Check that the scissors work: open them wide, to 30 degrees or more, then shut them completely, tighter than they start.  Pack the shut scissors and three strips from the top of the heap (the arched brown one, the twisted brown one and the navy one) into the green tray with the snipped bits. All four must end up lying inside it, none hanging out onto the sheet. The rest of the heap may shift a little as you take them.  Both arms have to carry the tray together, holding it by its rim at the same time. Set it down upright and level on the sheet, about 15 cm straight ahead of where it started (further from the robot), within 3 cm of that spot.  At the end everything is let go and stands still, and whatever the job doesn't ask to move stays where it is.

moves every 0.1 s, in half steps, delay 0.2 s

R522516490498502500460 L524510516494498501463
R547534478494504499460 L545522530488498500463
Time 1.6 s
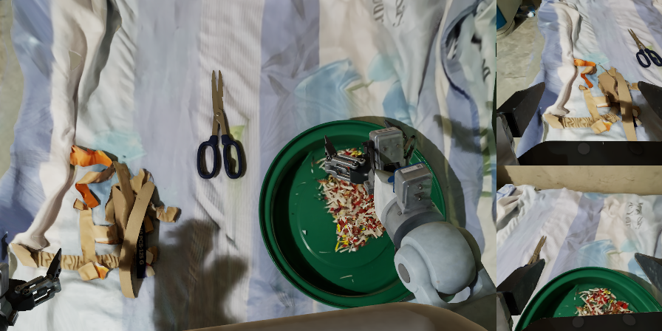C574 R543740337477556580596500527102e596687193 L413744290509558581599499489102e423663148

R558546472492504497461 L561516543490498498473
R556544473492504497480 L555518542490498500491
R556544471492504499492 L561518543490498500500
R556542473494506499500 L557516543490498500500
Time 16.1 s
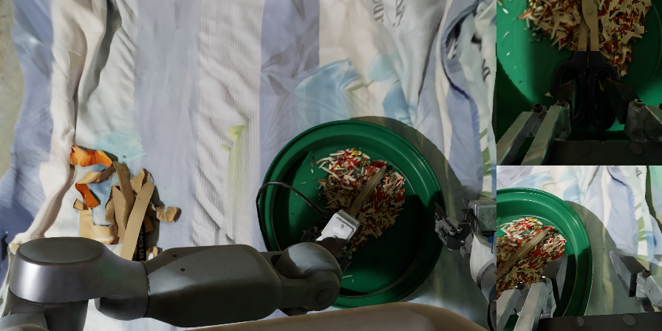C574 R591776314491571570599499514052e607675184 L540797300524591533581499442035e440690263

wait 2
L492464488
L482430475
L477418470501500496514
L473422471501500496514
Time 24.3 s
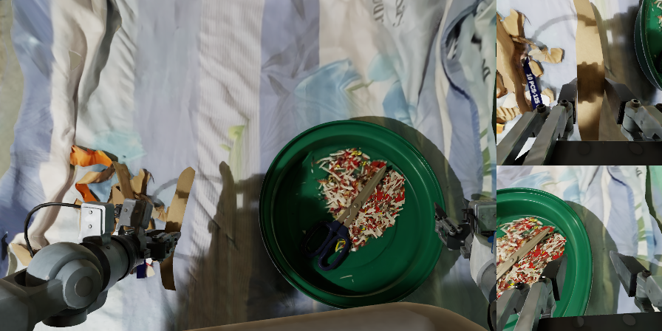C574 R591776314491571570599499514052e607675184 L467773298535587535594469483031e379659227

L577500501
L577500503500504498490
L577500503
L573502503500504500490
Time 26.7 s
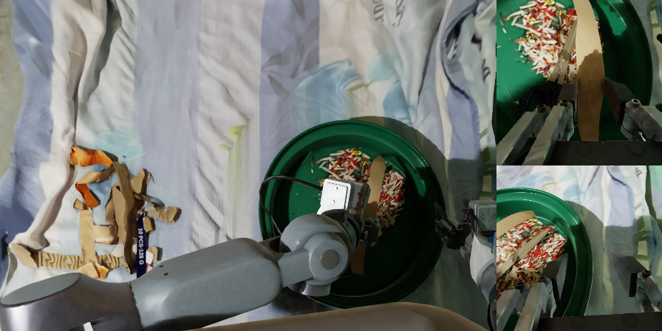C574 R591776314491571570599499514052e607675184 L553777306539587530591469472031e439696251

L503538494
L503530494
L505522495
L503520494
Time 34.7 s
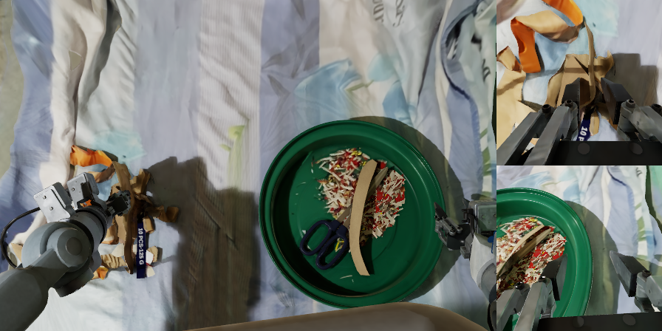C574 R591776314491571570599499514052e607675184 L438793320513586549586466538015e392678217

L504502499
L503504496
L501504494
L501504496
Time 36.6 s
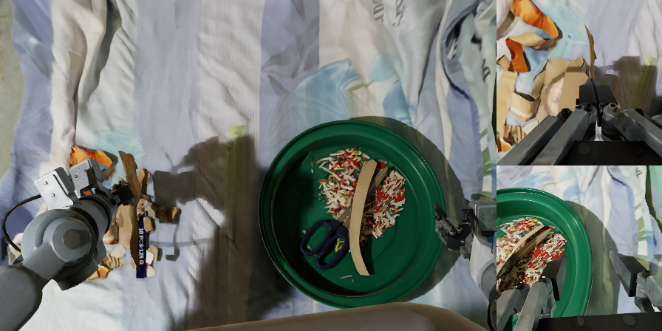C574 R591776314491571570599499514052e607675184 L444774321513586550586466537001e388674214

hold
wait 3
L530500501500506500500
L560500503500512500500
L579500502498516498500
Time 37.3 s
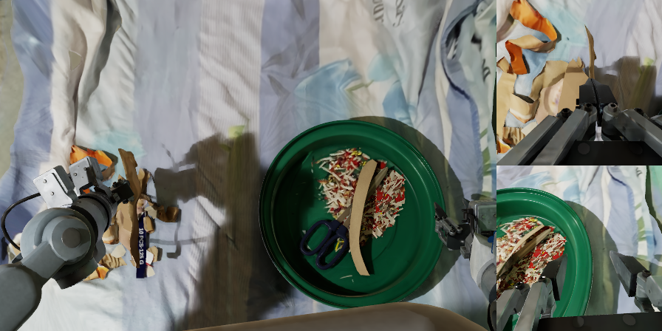C574 R591776314491571570599499514052e607675184 L445774321513586550587466536001e389675214

L579500502500516500500
L574500505500516500500
L577502499498516500500
L570500504500516502500e534530514
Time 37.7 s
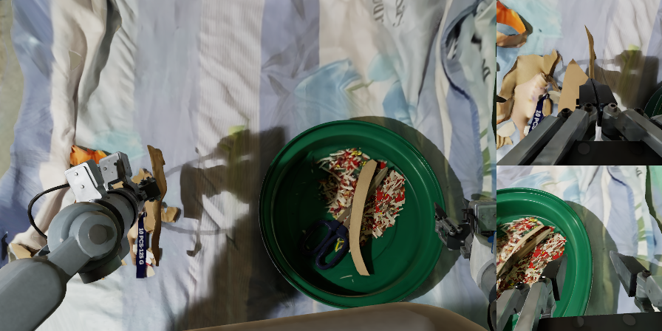C574 R591776314491571570599499514052e607675184 L459774322518586548590465527001e393679218

L575500503500518500500e536532514
L573502501500516498500
L569504502500514500500
L575502503500516500500
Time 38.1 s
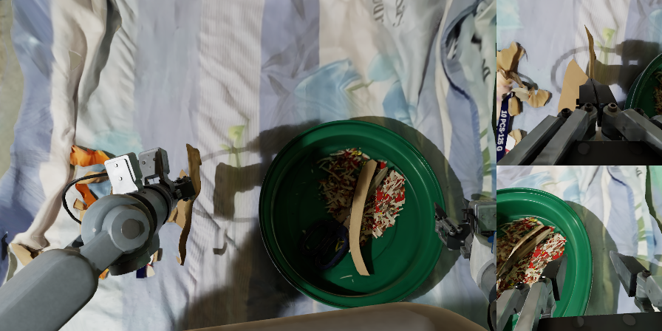C574 R591776314491571570599499514052e607675184 L475774323525586545593465515001e400685223

L573502503500516500500
L571502502500516500500
L573502503500516502500
L573502503500516502500
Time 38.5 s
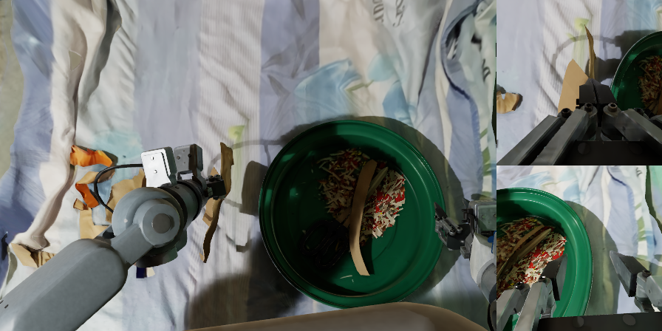C574 R591776314491571570599499514052e607675184 L490774324530586542594465505001e406689229

L573502503500516500500
L571502502500516500500
L571502502500516500500
L573502503500516500500e530500550
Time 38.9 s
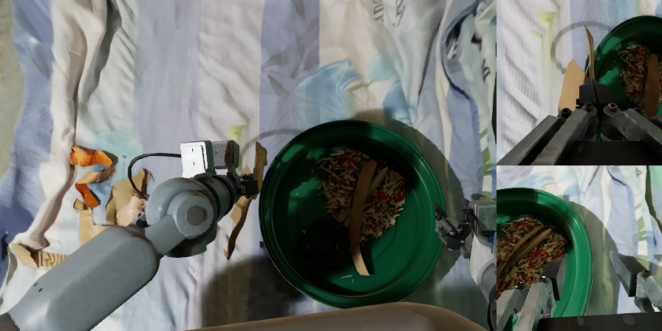C574 R591776314491571570599499514052e607675184 L505774324534586538594465494001e413691236

L573502503500516500500e529498554
L570502504502516502500
L573502501500516502500
L573504501500516500500
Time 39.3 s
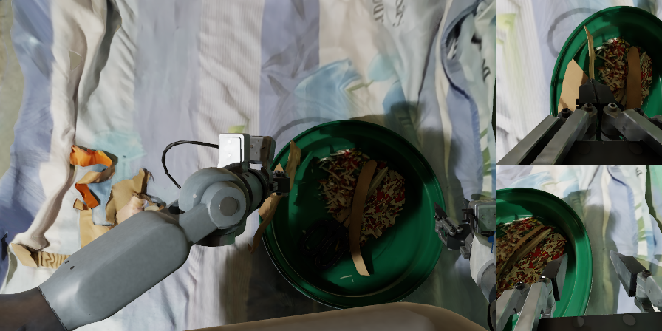C574 R591776314491571570599499514052e607675184 L518773325538586535593465485001e419692244

L570502504500516500500e534486559
L567510502500518502500e533480565
L570512506502520502500
L564516503500518502500
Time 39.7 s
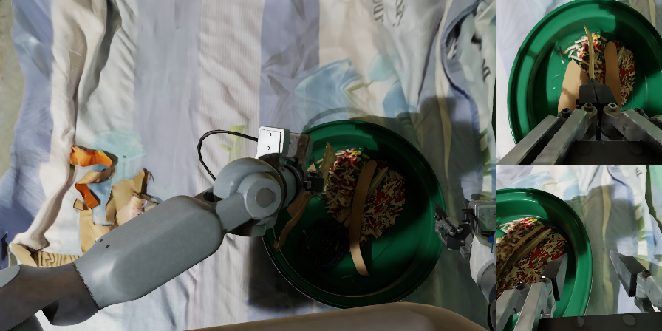C574 R591776314491571570599499514052e607675184 L535774326542586530590465473001e428691254

L542534503500510502500
L520546503e523488530
L509550497e516486527
L502528500
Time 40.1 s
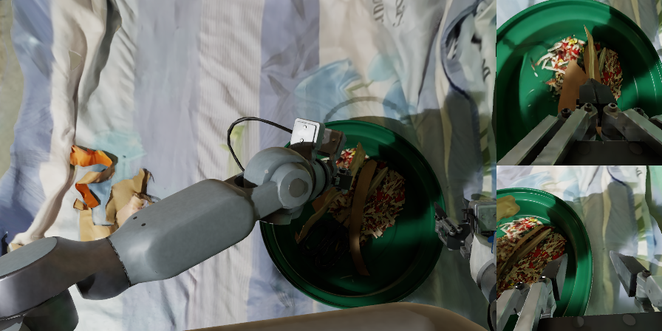C574 R591776314491571570599499514052e607675184 L545778326545585526587465466001e435690260

L502520498
L502522498
L502524498
L503522496e504492513
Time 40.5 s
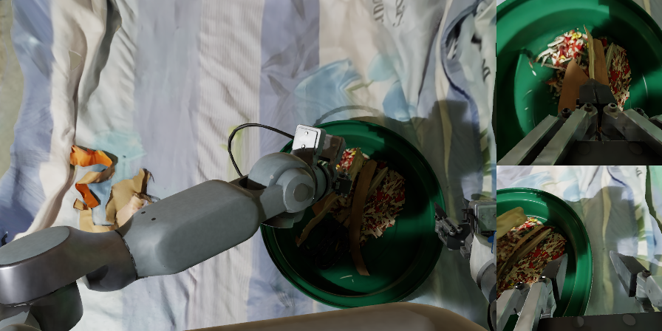C574 R591776314491571570599499514052e607675184 L545784327544586526588465466001e438688264

L503520494e503490515
L500516498
L500514498
L503516496
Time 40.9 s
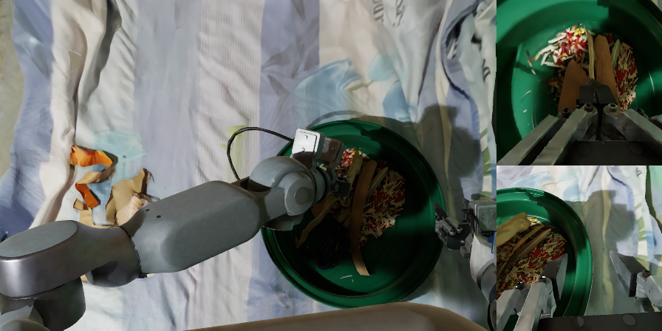C574 R591776314491571570599499514052e607675184 L545787327544586526588466466001e439688265

L503510496502502500524
L503506494500502500524
L503504494500500500518
L503502496500500500505
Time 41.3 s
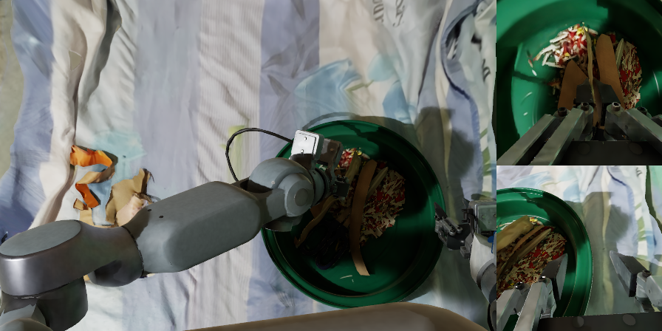C574 R591776314491571570599499514052e607675184 L545789327544586526587466466013e439688265

L503502494
L503502496
L503502496
hold
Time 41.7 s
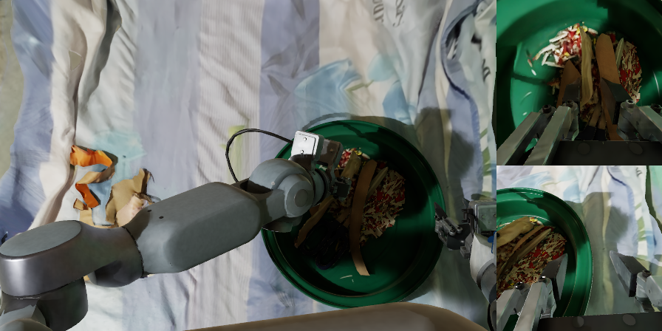C574 R591776314491571570599499514052e607675184 L545790327544586526587466466024e439688265

hold
hold
hold
L480470488
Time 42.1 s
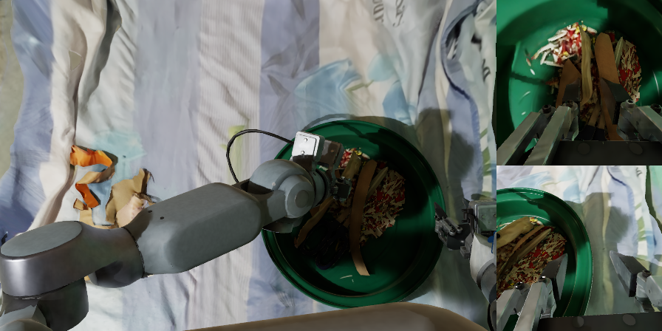C574 R591776314491571570599499514052e607675184 L545790326544586526587466466024e438688265

L461442477
L445448476500496500500
L447464476500494500500
L443478476500494502500
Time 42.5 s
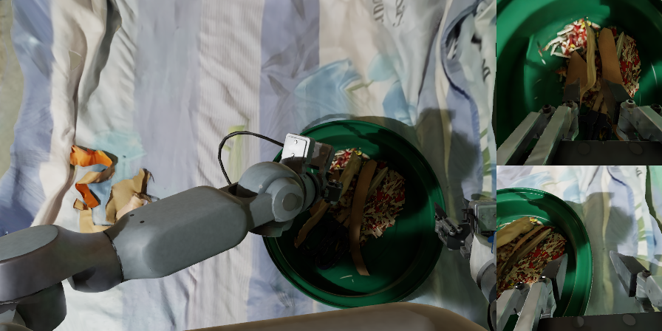C574 R591776314491571570599499514052e607675184 L538783323543586527588467467024e430687263

L437488475499494504500
L435492476499492504500
L437496477500492502500
L437496477500492502500
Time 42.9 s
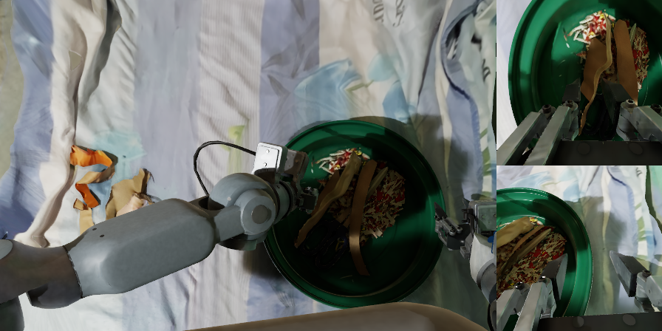C574 R591776314491571570599499514052e607675184 L526781319539587528590469470024e420685258

L433498478499492504500
L437498479499492504500
L437496479499492504500
L435496476499492504500
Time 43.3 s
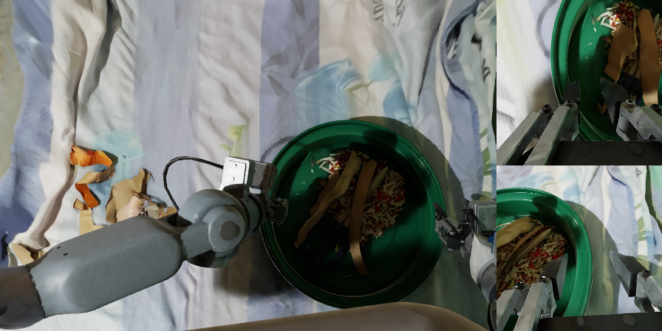C574 R591776314491571570599499514052e607675184 L511781314535589530593472476024e409683251

L435498478501492504500
L435498476501492504500e462490453
L433498476499492504500e462488451
L435498476499492504500
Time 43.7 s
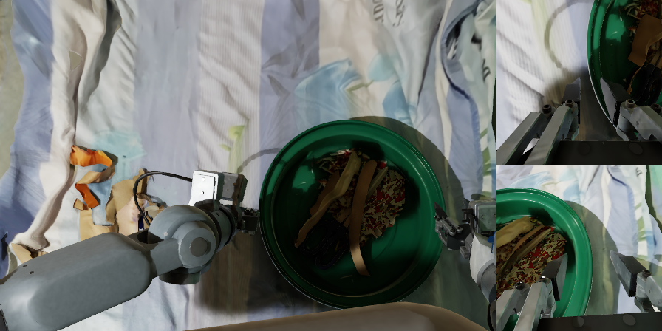C574 R591776314491571570599499514052e607675184 L499781310531590532595474481024e401680246

L432496480499492504500
L433496478499492504500
L434498480499490504500
L437498479500492502500
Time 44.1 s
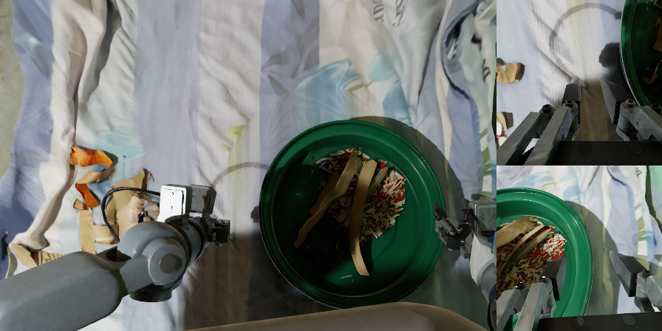C574 R591776314491571570599499514052e607675184 L485781305526591533596477486024e394676237

L433498476501492504500e469476456
L431498478501492504500e471478456
L437498477499492504500
L430498482499492504500
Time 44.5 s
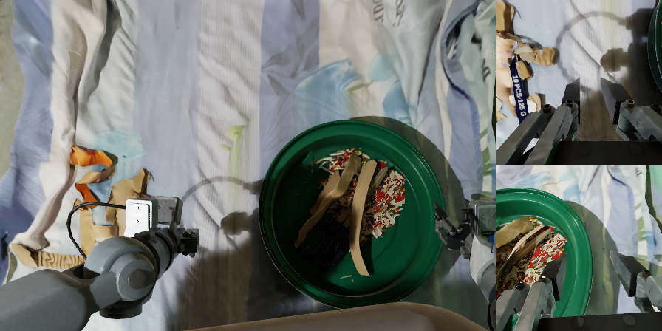C574 R591776314491571570599499514052e607675184 L472781300522591534598480491024e387671230

L434498480499492504500
L439498479499492504500
L452496483500494502500
L460498487500494502500
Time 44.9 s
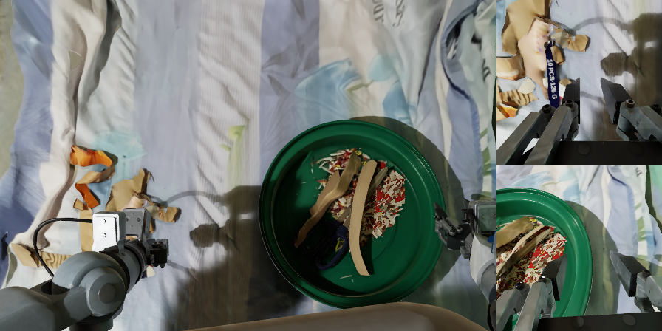C574 R591776314491571570599499514052e607675184 L457781295517592535599483497024e382665224

L477498494e495492481
L483498493e495494483
L479496494502498500500
L474498495
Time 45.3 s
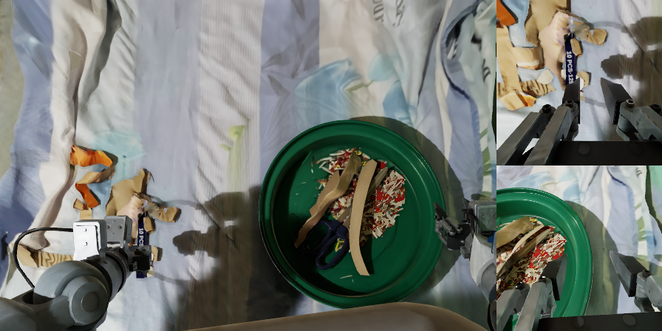C574 R591776314491571570599499514052e607675184 L451781293515592535599484500024e380662221

L482498497500498502500
L484498497
L484498497500496502500
L482498497
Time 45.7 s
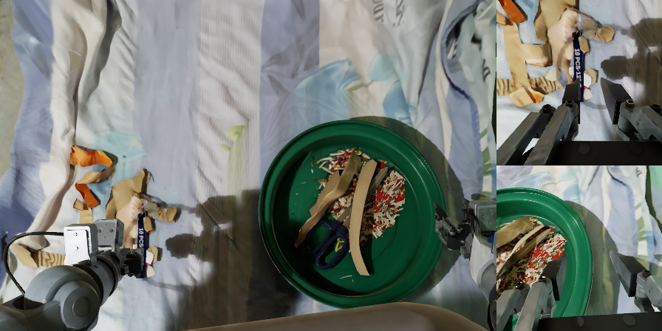C574 R591776314491571570599499514052e607675184 L447781292514592536599485501024e378660219

L484496497
L488496498
L496498499
hold
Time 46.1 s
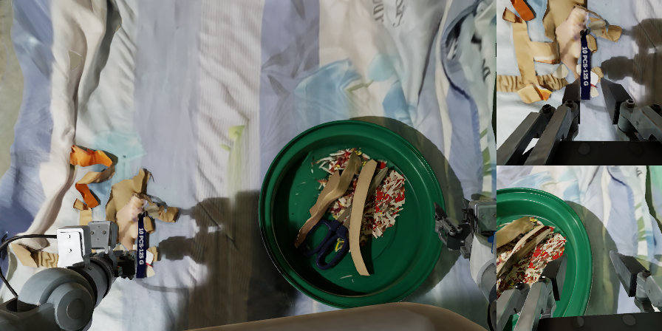C574 R591776314491571570599499514052e607675184 L445781291512593536599486502024e378659218

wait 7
L504526511500496500500
L508554522500494500500
L510566524500494500500
L502566523
